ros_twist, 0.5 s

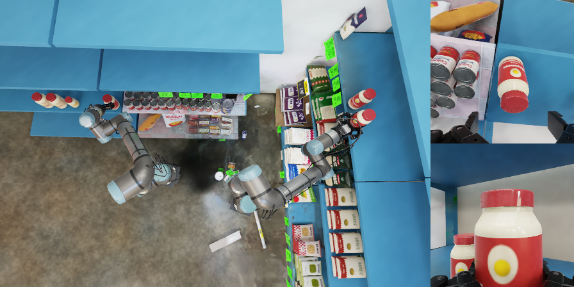R 601 -648 538, 77 -64 0, -64 -77 1, 70. L 285 795 218, 54 28 -79, -48 87 -2, 87. Camera -18 -3 1656, 21 2 -98, 33 -94 5

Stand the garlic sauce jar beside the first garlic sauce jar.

right_twist: {linear: {x: 0.001, y: -0.001, z: -0.001}, angular: {x: 0.00, y: 0.00, z: 0.00}}
right_gripper: {position: 0.030}
left_twist: {linear: {x: -0.092, y: -0.103, z: 0.121}, angular: {x: 0.01, y: 0.07, z: 0.73}}
left_gripper: {position: 0.087}
